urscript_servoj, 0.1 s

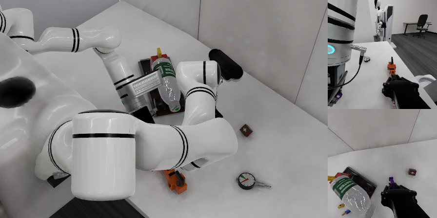R joints 54 117 -110 -53 -149 -58 224, 479 -44 50, 39 19 -90, 1 -98 -21, 17. L joints -40 -115 110 47 91 67 -84, 279 -56 58, -15 -75 -64, -98 20 -1, 8. Camera -194 -531 1012, 47 46 -75, 70 -71 0
servoj([0.9511, 2.0441, -1.9281, -0.9166, -2.5943, -1.0120, 3.9043]) # right
rq_move(186) # right
servoj([-0.7047, -2.0148, 1.9230, 0.8289, 1.5954, 1.1663, -1.4703]) # left
rq_move(223) # left

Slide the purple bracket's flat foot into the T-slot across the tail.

servoj([0.8357, 2.0067, -1.9089, -1.1060, -2.5727, -1.1459, 4.2407]) # right
rq_move(255) # right
rq_move(255) # left
